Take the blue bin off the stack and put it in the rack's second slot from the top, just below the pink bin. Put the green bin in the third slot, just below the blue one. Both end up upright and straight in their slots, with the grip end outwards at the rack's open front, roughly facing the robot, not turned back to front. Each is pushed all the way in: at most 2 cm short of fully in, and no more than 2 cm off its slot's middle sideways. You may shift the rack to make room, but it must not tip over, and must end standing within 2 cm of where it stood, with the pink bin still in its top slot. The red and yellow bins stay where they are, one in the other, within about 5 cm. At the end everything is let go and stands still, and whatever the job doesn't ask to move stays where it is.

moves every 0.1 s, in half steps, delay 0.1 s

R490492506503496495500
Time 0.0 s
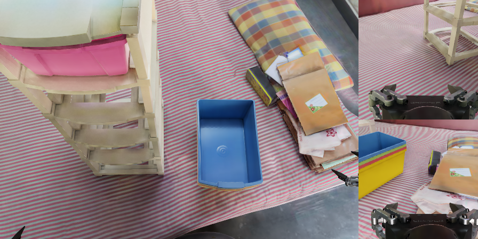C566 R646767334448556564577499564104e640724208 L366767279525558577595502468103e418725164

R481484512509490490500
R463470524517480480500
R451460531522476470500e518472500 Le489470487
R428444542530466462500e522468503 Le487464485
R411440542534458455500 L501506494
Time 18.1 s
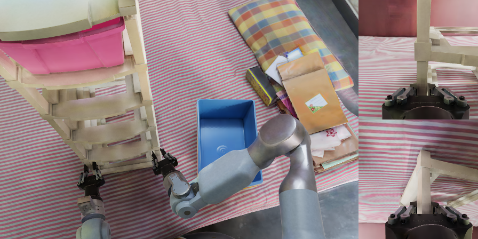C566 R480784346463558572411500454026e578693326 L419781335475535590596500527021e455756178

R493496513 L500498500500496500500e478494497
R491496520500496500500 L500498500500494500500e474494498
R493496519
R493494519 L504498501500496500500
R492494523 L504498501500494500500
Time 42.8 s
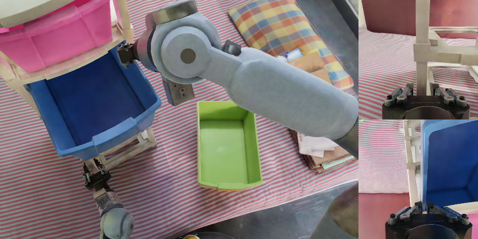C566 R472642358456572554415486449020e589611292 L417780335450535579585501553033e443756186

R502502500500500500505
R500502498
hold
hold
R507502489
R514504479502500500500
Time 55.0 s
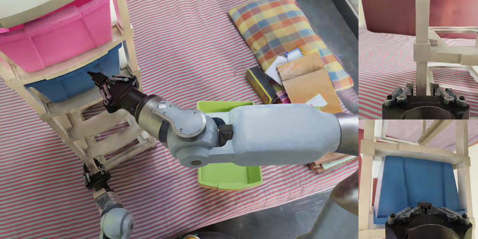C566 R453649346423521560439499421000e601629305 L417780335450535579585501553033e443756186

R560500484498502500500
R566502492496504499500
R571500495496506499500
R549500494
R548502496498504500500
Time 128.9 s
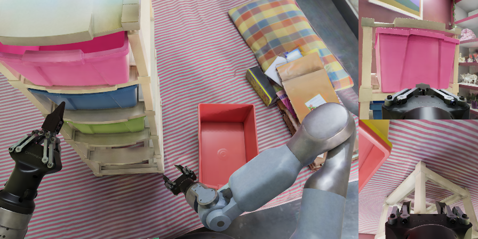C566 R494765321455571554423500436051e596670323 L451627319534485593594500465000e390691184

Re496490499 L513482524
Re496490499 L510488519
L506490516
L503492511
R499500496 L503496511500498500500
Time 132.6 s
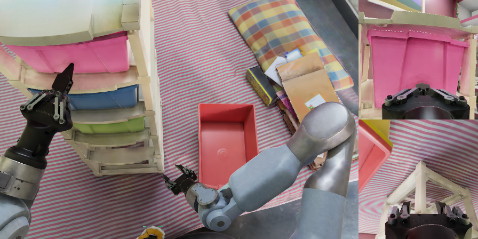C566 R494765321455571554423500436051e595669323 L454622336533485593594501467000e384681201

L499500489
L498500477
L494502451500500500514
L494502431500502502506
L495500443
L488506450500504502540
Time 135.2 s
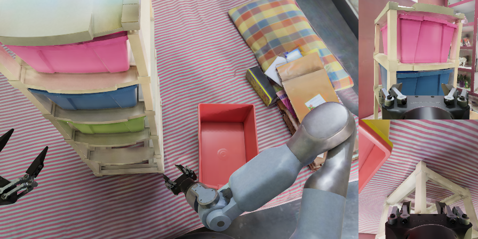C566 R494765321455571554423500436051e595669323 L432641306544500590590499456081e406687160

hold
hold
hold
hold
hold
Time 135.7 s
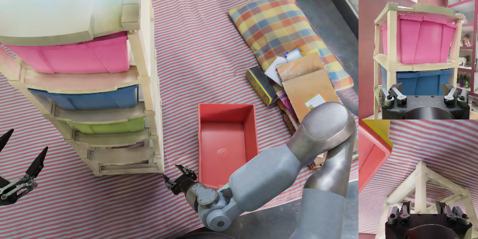C566 R494765321455571554423500436051e595669323 L432641305544499590590500456081e406687160

hold
hold
hold
hold
hold
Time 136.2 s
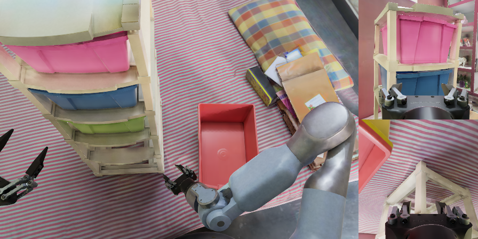C566 R494765321455571554423500436051e595669323 L432640305544499590590500456081e406687160

hold
hold
hold
hold
hold
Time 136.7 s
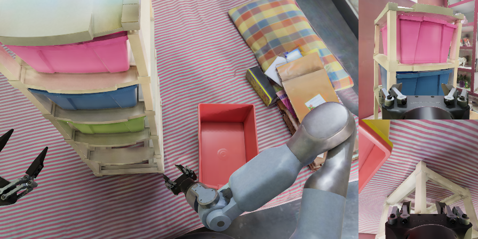C566 R494765321455571554423500436051e595669323 L432640305544499590590500456081e406687160

done
